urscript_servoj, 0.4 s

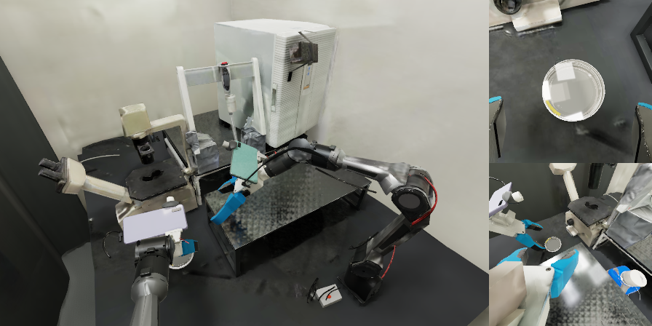R joints 25 76 -69 36 42 90, 356 5 210, 46 59 -66, 79 -62 -1, 122. L joints -17 71 -55 4 39 132, 360 164 90, 57 -18 -80, -31 -95 0, 121. Camera -154 235 779, 68 -44 -59, -55 -84 0
servoj([0.4413, 1.3298, -1.2103, 0.6233, 0.7365, 1.5740]) # right
rq_move(57) # right
servoj([-0.2901, 1.2332, -0.9522, 0.0755, 0.6794, 2.3115]) # left
rq_move(57) # left

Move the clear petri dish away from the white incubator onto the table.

rq_move(56) # right
servoj([-0.2894, 1.2171, -0.9628, 0.0573, 0.6975, 2.3313]) # left
rq_move(56) # left
